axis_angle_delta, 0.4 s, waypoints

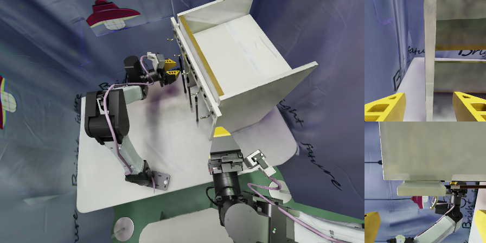R 155 -29 346, 95 31 0, 1 -3 -100, 94. L 478 187 182, 54 -84 -8, -84 -54 2, 45. Camera 49 -4 734, 32 18 -93, 22 -97 -11

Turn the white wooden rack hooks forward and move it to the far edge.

right position: 5.2 1.3 0.1; rotation: 0.11 0.10 -0.99 4.7
left position: 4.0 -6.0 0.3; rotation: 0.70 -0.59 0.41 0.8; gripper: 4.5
